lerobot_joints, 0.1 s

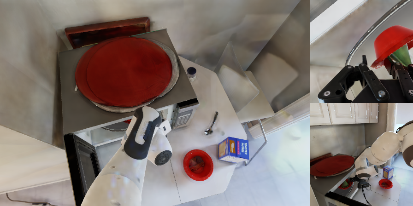R joints 55 44 -40 -111 154 156 -93, 695 173 120, 77 24 -59, 8 88 47, 40. Camera 344 131 923, 45 -3 -89, -7 -100 0
{"j1.pos": 54.8, "j2.pos": 44.0, "j3.pos": -40.0, "j4.pos": -110.7, "j5.pos": 153.7, "j6.pos": 156.5, "j7.pos": -92.9, "grip.pos": 45}

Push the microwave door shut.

{"j1.pos": 56.7, "j2.pos": 35.0, "j3.pos": -41.2, "j4.pos": -119.6, "j5.pos": 150.0, "j6.pos": 155.9, "j7.pos": -95.1, "grip.pos": 45}
